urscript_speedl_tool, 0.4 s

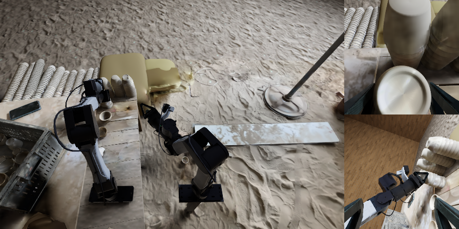R -112 715 530, -65 -12 75, 16 94 29, 88. L -400 836 722, -11 65 75, 99 -1 15, 63. Camera 1427, 2 82 57, 100 -2 0

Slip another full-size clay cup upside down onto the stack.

speedl(in_tool([-0.046, 0.031, 0.026, -0.19, -0.18, -0.21]), a=5) # right
rq_move(27) # right
speedl(in_tool([0.000, 0.002, -0.007, -0.01, -0.02, 0.00]), a=5) # left
rq_move(31) # left
